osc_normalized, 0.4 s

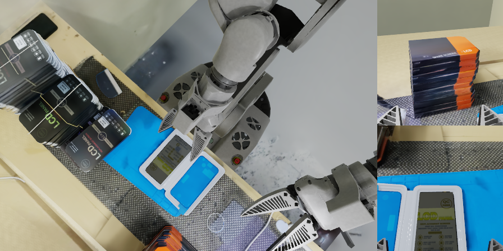R 295 17 93, 58 -1 -81, -1 -100 0, 103. L 325 284 180, 87 -24 -43, -26 -96 0, 82. Base. Camera 318 77 702, -13 -11 -99, -66 75 0

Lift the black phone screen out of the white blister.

[-0.014, 0.037, -0.002, 0.001, 0.006, 0.008, -0.72, 0.000, 0.000, 0.000, 0.000, 0.000, 0.000, -0.40, 0.000, 0.000, 0.000]
